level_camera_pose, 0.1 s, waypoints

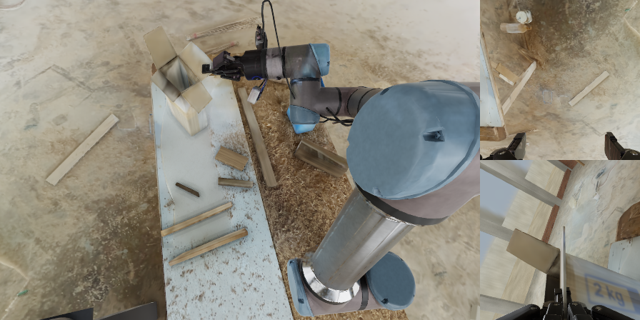R -46 514 530, -93 33 14, 36 87 33, 4. L -500 340 205, -9 88 47, -98 1 -21, 88. Camera 773, 8 89 44, 100 -9 0
R488628383407533514536587533004 L375585301491588547402501479088

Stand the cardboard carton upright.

R488628383407533515536587534000
